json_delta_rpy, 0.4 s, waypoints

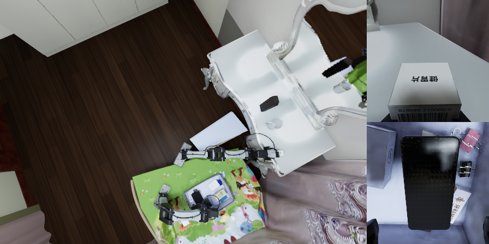R 294 -79 135, 1 0 -100, -53 -85 0, 96. L 632 529 234, 87 48 -11, 49 -87 2, 33. Camera 1 203 1585, -8 16 -98, 89 45 0

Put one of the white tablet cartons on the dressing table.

{"right": {"position": {"x": -5.7, "y": 5.3, "z": -15.5}, "rotation": {"roll": -0.4, "pitch": 1.5, "yaw": -1.5}, "grip": 0.99}, "left": {"position": {"x": 4.8, "y": 10.1, "z": -4.7}, "rotation": {"roll": 1.1, "pitch": 0.0, "yaw": 0.0}, "grip": 0.31}}
